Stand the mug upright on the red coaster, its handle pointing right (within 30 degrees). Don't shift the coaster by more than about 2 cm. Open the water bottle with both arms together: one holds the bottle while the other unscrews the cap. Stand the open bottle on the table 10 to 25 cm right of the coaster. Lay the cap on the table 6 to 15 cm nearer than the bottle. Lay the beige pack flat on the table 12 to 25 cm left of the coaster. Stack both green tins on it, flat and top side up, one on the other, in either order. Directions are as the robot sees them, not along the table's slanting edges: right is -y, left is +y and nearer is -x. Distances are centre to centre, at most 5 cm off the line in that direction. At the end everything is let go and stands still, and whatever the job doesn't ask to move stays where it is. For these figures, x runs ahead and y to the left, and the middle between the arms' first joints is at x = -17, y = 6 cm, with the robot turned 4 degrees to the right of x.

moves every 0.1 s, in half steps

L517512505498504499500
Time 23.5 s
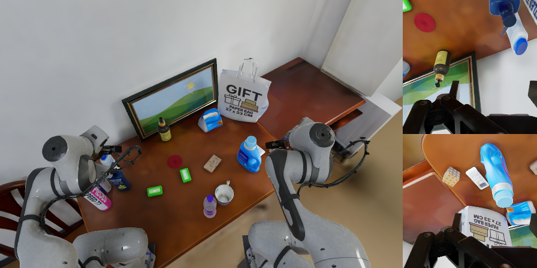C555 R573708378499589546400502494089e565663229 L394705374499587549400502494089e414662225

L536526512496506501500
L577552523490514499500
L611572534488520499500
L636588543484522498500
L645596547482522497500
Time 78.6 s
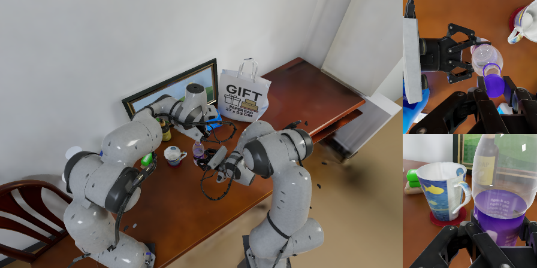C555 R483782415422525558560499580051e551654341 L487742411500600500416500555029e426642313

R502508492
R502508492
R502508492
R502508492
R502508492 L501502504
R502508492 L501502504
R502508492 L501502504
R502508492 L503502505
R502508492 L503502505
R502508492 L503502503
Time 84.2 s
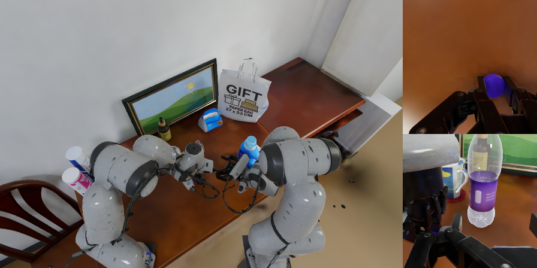C555 R508777398422526557559500580089e561644328 L483804382500600500440500580029e435651326

L498496499500500500523
L498496499500500500523
L498496499500500500515
L498470499500500500506
L498444499
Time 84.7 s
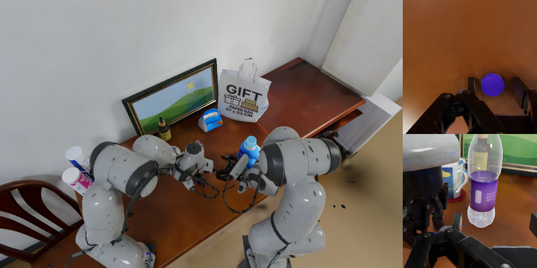C555 R508777398422526557559500581089e561644328 L482803382500600500440500580053e434650325

L500400500
L501364496
L502358492
L499368489
L497414487
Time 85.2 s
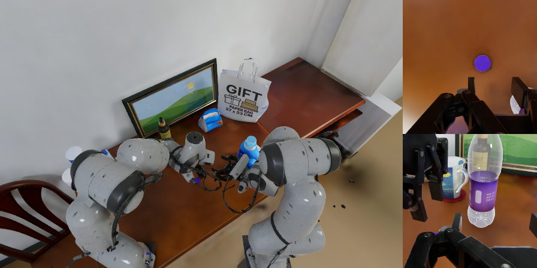C555 R508777398422526557559500581089e561644328 L483782384498600501440498580053e429642313

L496456484
L496490484
L498506485495498495500
L498508485495498495500
L501506488497498495500
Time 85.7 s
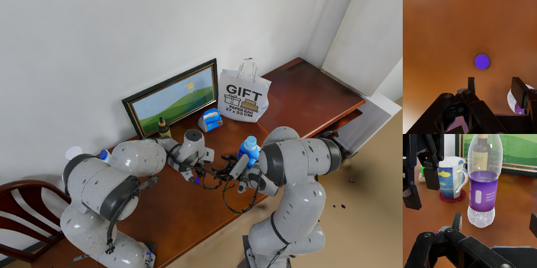C555 R508777398422526557559500581089e561644328 L482778382498600500440499580053e426640309

L500504492
hold
hold
L503498503
L501498502
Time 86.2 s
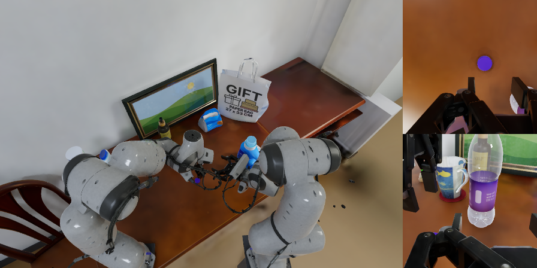C555 R508777398422526557559500581089e561644328 L482779382500600500440500580053e426640309

hold
hold
hold
hold
hold
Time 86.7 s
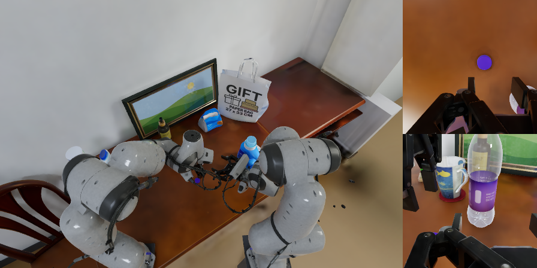C555 R508777398422526557559500580089e561644328 L482778382500600500440500580053e426640309

hold
hold
hold
hold
hold
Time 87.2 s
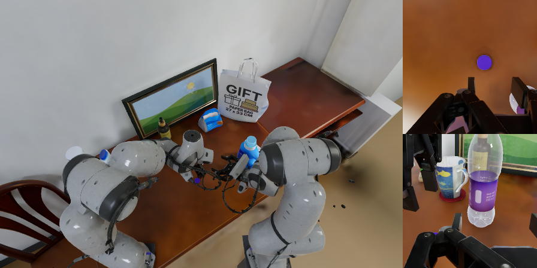C555 R508777398422526557559500580089e561644328 L482778382500600500440500580053e426640309

hold
hold
hold
hold
hold
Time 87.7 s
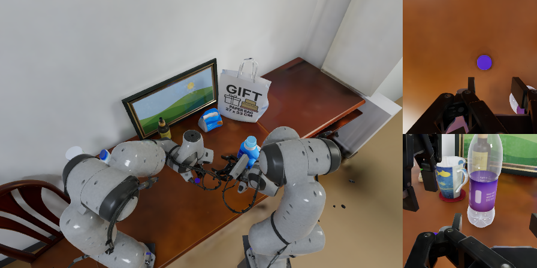C555 R508777398422526557559500580089e561644328 L482778382500600500440500580053e426640309

done
